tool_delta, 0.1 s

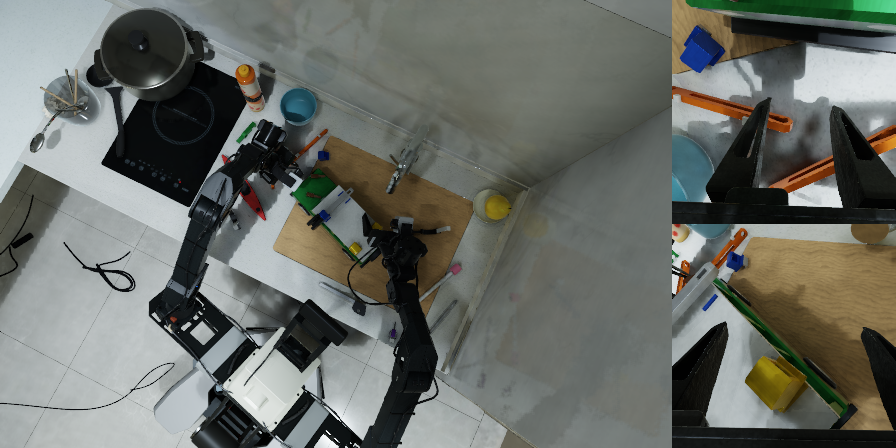R 132 1321 224, -20 50 84, 92 39 -2, 93. L -125 1410 388, 44 90 4, -62 34 -71, 40. Camera 1458, 1 99 16, 100 -1 0

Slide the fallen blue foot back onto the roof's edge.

R500500500500500500501 L496487506504510485501
